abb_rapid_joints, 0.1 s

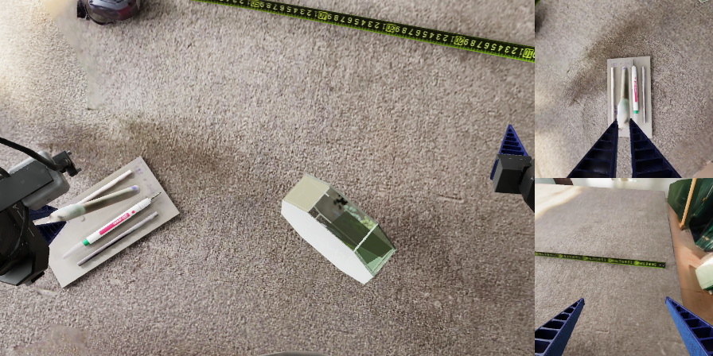R joints -10 -8 -6 -138 -14 86 -93, 440 -215 207, 81 13 -58, 17 -99 1, 103. L joints -68 113 -111 -143 22 24 44, 242 300 115, 42 -24 -87, -66 -74 -11, 15. Camera 143 27 860, 26 7 -96, 24 -97 0
T_ROB_R: MoveAbsJ [-10.4,-7.7,-5.9,-138.3,-14.5,86.3,-92.9], vmax, fine, tool0;
T_ROB_R: g_MoveTo 103.4;
T_ROB_L: MoveAbsJ [-68.5,113.3,-111.0,-143.3,21.6,23.5,43.8], vmax, fine, tool0;
T_ROB_L: g_MoveTo 15.3;

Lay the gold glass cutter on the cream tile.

T_ROB_L: MoveAbsJ [-67.3,110.7,-114.1,-140.5,11.9,22.0,36.1], vmax, fine, tool0;
T_ROB_L: g_MoveTo 0.0;
